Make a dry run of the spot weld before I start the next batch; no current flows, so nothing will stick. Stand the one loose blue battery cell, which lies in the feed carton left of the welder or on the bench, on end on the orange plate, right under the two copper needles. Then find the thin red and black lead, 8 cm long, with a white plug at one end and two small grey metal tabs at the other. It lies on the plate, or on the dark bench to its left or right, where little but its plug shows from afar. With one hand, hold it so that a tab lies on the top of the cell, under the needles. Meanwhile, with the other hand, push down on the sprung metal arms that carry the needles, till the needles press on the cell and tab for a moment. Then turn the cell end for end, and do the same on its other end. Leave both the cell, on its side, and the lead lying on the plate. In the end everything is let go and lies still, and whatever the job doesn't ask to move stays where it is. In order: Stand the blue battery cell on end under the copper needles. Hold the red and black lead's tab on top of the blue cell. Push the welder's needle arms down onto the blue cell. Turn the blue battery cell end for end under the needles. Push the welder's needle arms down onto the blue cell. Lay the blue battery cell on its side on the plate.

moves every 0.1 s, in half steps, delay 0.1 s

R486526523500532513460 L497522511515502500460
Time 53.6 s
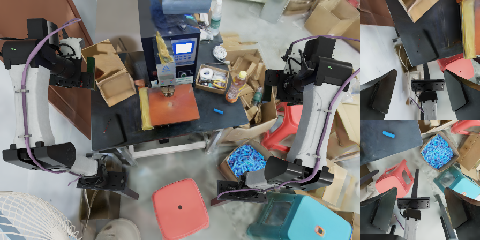C563 R584643342505589545600499491087 L414640357505587549600500491087

R473552546502564527460 L495546523529506499460
R461574556498580534463 L493566513535506497460
R458576559500586534486 L493556511544508499482
R460574561500586534492 L493548513547508498488
R460576561498586534500 L496550514546510498500
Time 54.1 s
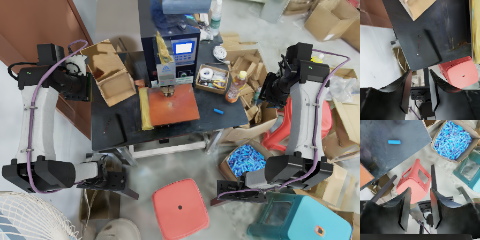C563 R577655348505592538590512459035 L413657354506584554600499490031

R460578561496586535500 L495554516543510497500
R460578559496584533500 L497554516541510498500
R459578557496584533500 L497554516542510499500
R459578557496584533500 L497552516544512499500
R457580557496584535500 L497552516544512499500
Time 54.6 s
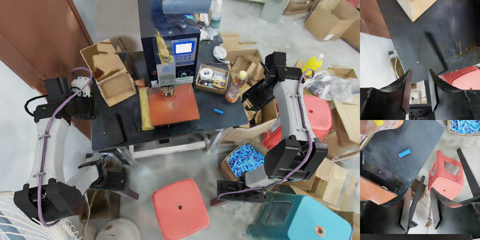C563 R568672357503596529557522421034 L412676350509575565599498489030

R457580557494584535500 L495552516544512499500
R453582559495584537500 L496550514542512499500
R450582562495584537500 L495550512540512502500
R448588560495580537500 L496540514536512501500
R446590561493578538500 L498532513532510502500
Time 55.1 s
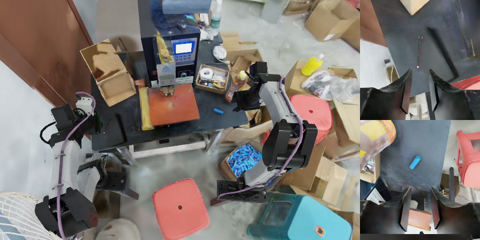C563 R561689366499597523509523403034 L410695346511565575599497488030

R451582551492566534500 L497516516528510504500
R457570543493556530500 L498506515526508502500
R467550529495542523500 L498498515524508503500
R472538519495530516500 L500496513522508504500
R478528509493520513500 L501498510518508503500
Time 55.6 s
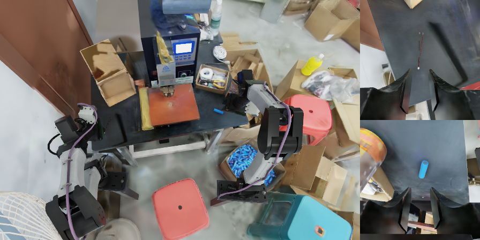C563 R555703374493598521472518406034 L410704344512560579599496487030

R480528502493514511500 L500498508515506502500
R484522495492508509500 L501494510513506502500
R487518492492506507500 L501490510511506503500
R489514491494504506500 L502484512511506503500
R489514491494502506500 L501486510511506501500
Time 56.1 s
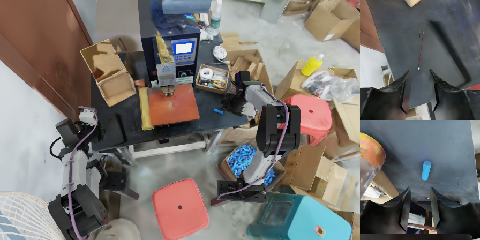C563 R553705376492597522465517408034 L409706344513558581599497487030

R488514489493502504500 L501486510509506501500
R488512489491500505500 L503486510509504501500
R490512488493500504500 L502488508507504502500
R493508492495500504500 L504492505506504500500
R498502494 L503494503
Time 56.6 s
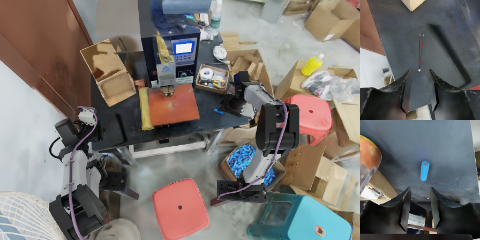C563 R552707376490597520464515408034 L409705345514555582599497485030

R499500496
hold
R501502496
R501502496
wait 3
R502510499 L500508506498498501494
R501520502497504499500 L500516513498498501494
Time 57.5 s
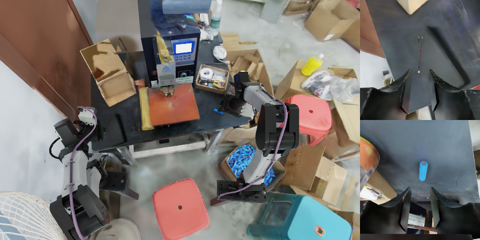C563 R552707375489597520464515408034 L410704345515553583599498484029

R501530504 L500522519
R502534508502506499500 L497526524498494501500
R502528512504506499500 L494524527498492501500
R503520518508504500500 L491518530501490502500
R503514522508502500500 L487514533503490503500
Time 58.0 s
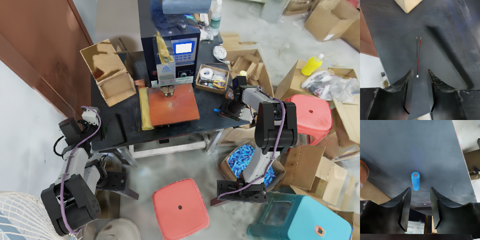C563 R552713373489598515462510408034 L411709348516555582598497482025

R502514520508502498500 L489514531503490503500
R503510518508502498500 L489508524505490503500
R503508516508502498500 L490506520505490503500
R503506516508500498500 L490508514503492503500
R503504516506500498500 L492512509501492502500
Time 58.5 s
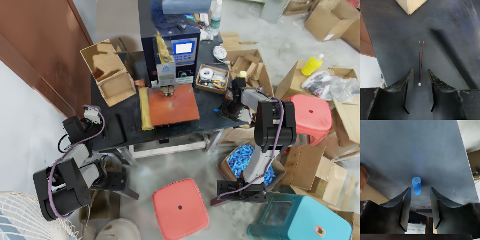C563 R552715374489598516461511408034 L410712351515554583599498484025

R503504516506500498500 L494516506500494500500
R502506514506500498500 L495518506500494500500
R502504514506500498500 L495518504
R502504514506500498500 L495510506
R504502513506500498500 L497506503
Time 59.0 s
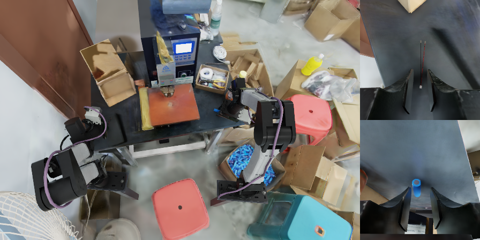C563 R552716374489598516461511408034 L410714352514553584599498485025

R504502513506500498500 L498508501496494499500
R502500512506500498500 L497508499496494499500
R504500511 L497508499496494499500
R503500510 L497508499496496499500
R502502508 L497506499
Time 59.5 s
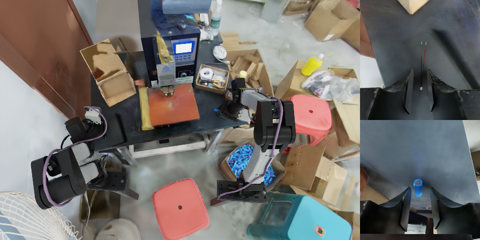C563 R552716375489598518461512409034 L410714353513553584599499485025

R504502505 L499506496
R503500501 L501506496
L501506496
L501506496
R502500499500500500466 L500506494496498499475
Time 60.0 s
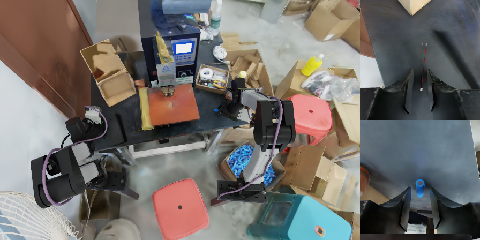C563 R552717376489598519461513409034 L410714353513552584599499486025

R502498499500500500466 L501506496496500499475
R500498500500500500484 L498506494496498499488
R500498500500500500488 L498506494
R502498499500500500488 L498506494
R500498500500500500488 L498506494
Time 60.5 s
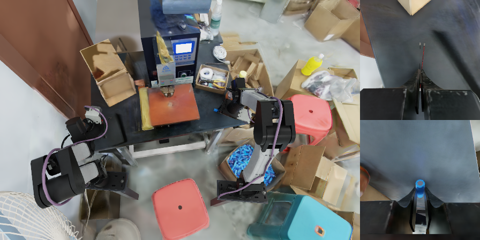C563 R552717376489598519461513409013 L410714353513552584599498486001

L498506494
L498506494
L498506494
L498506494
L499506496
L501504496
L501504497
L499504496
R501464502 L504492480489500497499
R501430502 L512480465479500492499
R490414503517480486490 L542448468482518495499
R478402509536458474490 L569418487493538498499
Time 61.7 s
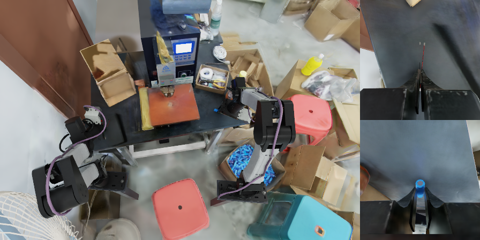C563 R552715376489598518462513408012 L410714349512559580599496489001

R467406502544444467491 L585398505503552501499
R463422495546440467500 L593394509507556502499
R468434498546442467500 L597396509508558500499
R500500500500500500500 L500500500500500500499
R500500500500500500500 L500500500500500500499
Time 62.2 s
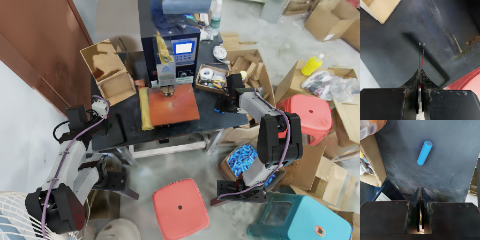C563 R544701373494593536494535407000 L423699348529565571594496465001

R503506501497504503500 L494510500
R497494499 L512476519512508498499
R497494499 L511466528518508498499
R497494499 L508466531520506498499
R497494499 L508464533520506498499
